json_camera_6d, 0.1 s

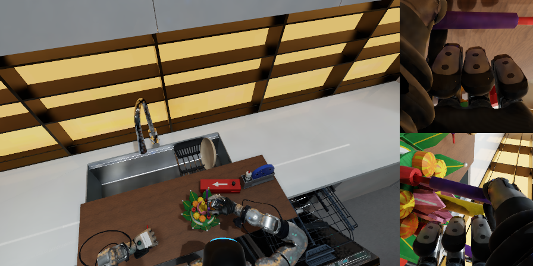R 35 303 821, -91 37 -17, 39 67 -62, 10, tips 15 -94 140, 11 -114 138, 12 -90 92, 28 -90 92, 44 -95 87. L -210 480 891, -4 57 82, 87 -39 31, 10, tips -5 101 132, -7 122 131, 0 97 84, 14 99 85, 28 102 82. Camera 1038, -1 -63 -78
{"right": {"position": [0.035, 0.303, 0.821], "rotation": [0.119, 0.636, 0.763, 0.394, 0.675, -0.624], "gripper": 0.010, "thumb": [0.015, -0.094, 0.140], "index": [0.011, -0.114, 0.138], "middle": [0.012, -0.090, 0.092], "ring": [0.028, -0.090, 0.092], "little": [0.044, -0.095, 0.087]}, "left": {"position": [-0.210, 0.480, 0.891], "rotation": [-0.496, -0.727, 0.475, 0.868, -0.390, 0.308], "gripper": 0.010, "thumb": [-0.005, 0.101, 0.132], "index": [-0.007, 0.122, 0.131], "middle": [0.000, 0.097, 0.084], "ring": [0.014, 0.099, 0.085], "little": [0.028, 0.102, 0.082]}}

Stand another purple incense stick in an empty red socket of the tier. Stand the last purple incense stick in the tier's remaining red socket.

{"right": {"position": [0.034, 0.306, 0.822], "rotation": [0.114, 0.626, 0.771, 0.401, 0.681, -0.613], "gripper": 0.000, "thumb": [0.015, -0.094, 0.140], "index": [0.011, -0.114, 0.138], "middle": [0.012, -0.090, 0.092], "ring": [0.028, -0.090, 0.092], "little": [0.044, -0.095, 0.087]}, "left": {"position": [-0.210, 0.480, 0.891], "rotation": [-0.496, -0.728, 0.474, 0.868, -0.391, 0.308], "gripper": 0.000, "thumb": [-0.005, 0.101, 0.132], "index": [-0.007, 0.123, 0.131], "middle": [0.000, 0.097, 0.084], "ring": [0.014, 0.099, 0.085], "little": [0.028, 0.102, 0.082]}}
